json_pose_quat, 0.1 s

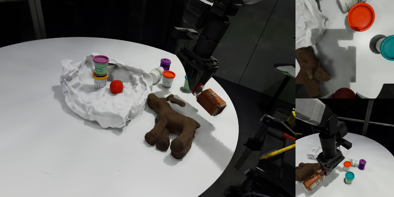R 355 -22 89, 19 6 -98, -24 -96 -11, 41. Camera 201 482 360, 45 -69 -56, -78 -61 14
{"arm": {"position": [0.355, -0.022, 0.089], "rotation": [0.042, -0.987, 0.127, -0.090], "gripper": 0.041}}

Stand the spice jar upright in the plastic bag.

{"arm": {"position": [0.364, -0.010, 0.150], "rotation": [0.020, -0.972, 0.136, -0.189], "gripper": 0.000}}
